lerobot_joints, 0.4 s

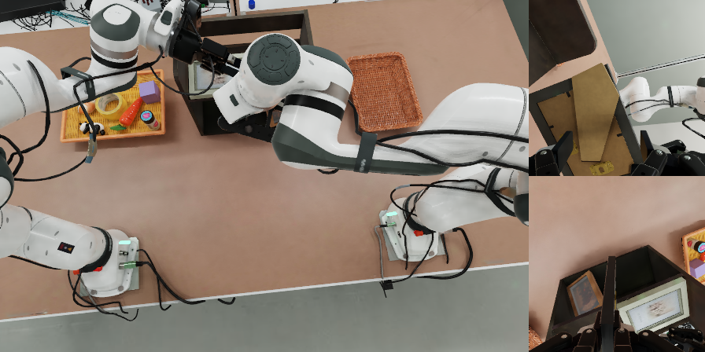R joints 27 -14 39 -109 -10 113 -91, 257 -22 443, 37 9 -93, 30 93 21, 14. L joints -24 0 -11 -117 -78 108 37, 363 7 439, -36 -88 -31, -34 -18 92, 74. Camera -145 -13 1113, 30 -2 -95, -11 -99 -1
{"right_j1.pos": 26.8, "right_j2.pos": -13.5, "right_j3.pos": 39.0, "right_j4.pos": -109.2, "right_j5.pos": -9.7, "right_j6.pos": 112.8, "right_j7.pos": -90.8, "right_grip.pos": 16, "left_j1.pos": -24.4, "left_j2.pos": -0.2, "left_j3.pos": -10.8, "left_j4.pos": -117.0, "left_j5.pos": -78.3, "left_j6.pos": 108.4, "left_j7.pos": 37.1, "left_grip.pos": 83}

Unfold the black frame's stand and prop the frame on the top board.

{"right_j1.pos": 26.9, "right_j2.pos": -17.7, "right_j3.pos": 37.6, "right_j4.pos": -112.0, "right_j5.pos": -7.9, "right_j6.pos": 114.0, "right_j7.pos": -88.6, "right_grip.pos": 0, "left_j1.pos": -25.2, "left_j2.pos": 2.5, "left_j3.pos": -11.6, "left_j4.pos": -115.0, "left_j5.pos": -79.4, "left_j6.pos": 109.9, "left_j7.pos": 37.5, "left_grip.pos": 83}
